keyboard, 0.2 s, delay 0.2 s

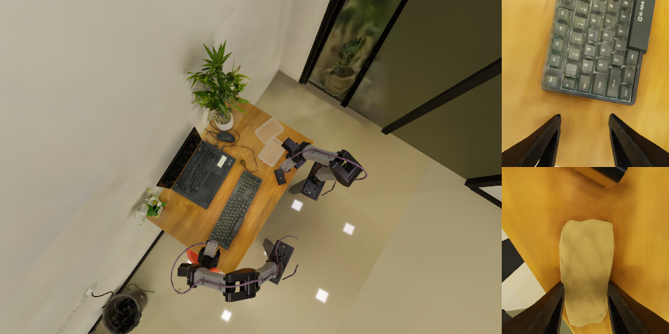R 263 1290 275, 2 100 -1, -66 2 75, 42. L -183 1256 -210, 19 90 40, 96 -8 -28, 48. Camera 1307, 1 98 18, 100 -1 0

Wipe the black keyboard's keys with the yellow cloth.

R> s1 z13
